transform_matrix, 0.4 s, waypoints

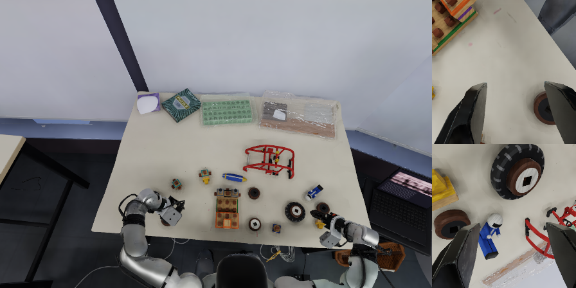R 262 -332 104, 45 34 -82, 26 83 49, 58. L 244 218 119, -11 -47 -88, -80 57 -21, 50. Camera 71 60 1021, 48 2 -88, 4 -100 0
right matrix: -0.853 0.257 0.454 0.262 0.433 0.833 0.343 -0.332 -0.290 0.489 -0.823 0.104; gripper: 0.058
left matrix: -0.597 -0.795 -0.108 0.244 -0.676 0.571 -0.466 0.218 0.432 -0.206 -0.878 0.119; gripper: 0.050

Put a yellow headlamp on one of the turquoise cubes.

right matrix: -0.974 0.212 0.085 0.252 0.218 0.973 0.074 -0.370 -0.067 0.090 -0.994 0.093
left matrix: -0.596 -0.795 -0.109 0.243 -0.676 0.570 -0.467 0.219 0.434 -0.205 -0.877 0.119
